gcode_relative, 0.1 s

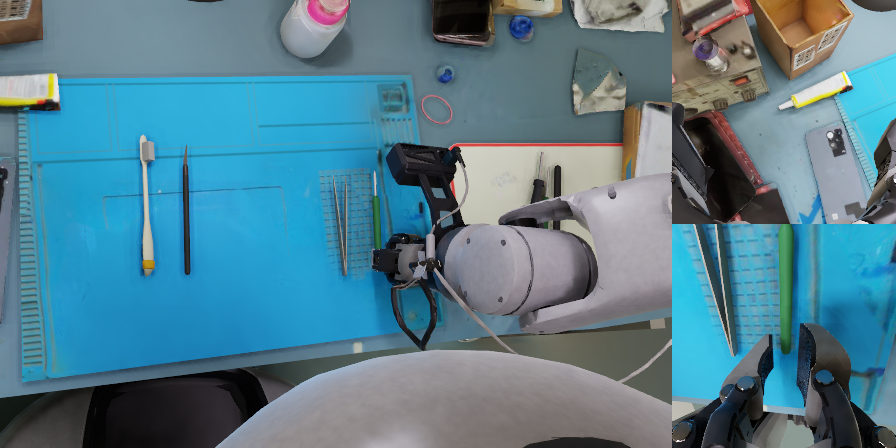R 236 -161 18, 18 15 -97, -1 -99 -15, 17. L 356 336 219, 78 -24 -58, -29 -96 -1, 121. Camera 141 191 852, 15 -33 -93, -6 -94 33

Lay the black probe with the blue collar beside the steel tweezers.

T1 G91 G1 X-0.5 Y-1.1 Z9.3 A0.0 B0.0 C0.0 S17.3
